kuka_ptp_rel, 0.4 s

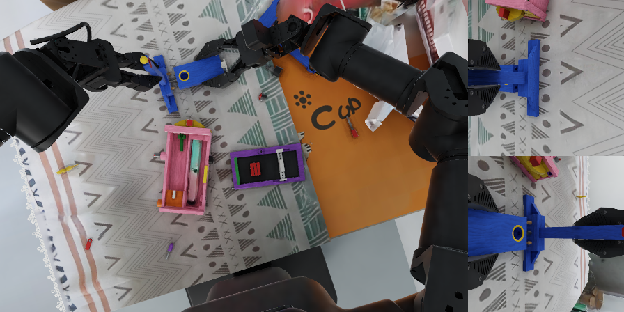R joints -57 -43 87 -66 -49 -14 51, 495 -54 19, 3 87 -50, 100 -3 -1, 56. L joints -109 35 -120 -94 -116 -29 39, 498 58 113, -3 -50 -86, 100 -4 -1, 20. Camera 271 -55 808, -1 -1 -100, -31 -95 1

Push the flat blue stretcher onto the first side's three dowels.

R: PTP_REL {A1 0.51, A2 -0.42, A3 0.01, A4 -0.66, A5 -0.05, A6 -0.45, A7 -1.01}
R: GRIP(15.7)
L: PTP_REL {A1 -0.02, A2 0.03, A3 -0.02, A4 0.00, A5 0.00, A6 -0.05, A7 0.00}
L: GRIP(0.0)
